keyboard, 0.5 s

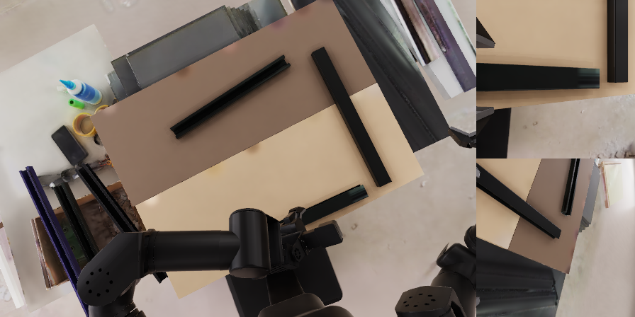R 491 702 144, -63 58 52, 64 0 77, 107. L 163 828 -141, 46 86 21, 42 0 -91, 62. Camera 919, -3 100 4, 100 3 0

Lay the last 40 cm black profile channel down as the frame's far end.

L> d3 f4 w35 q2 l2
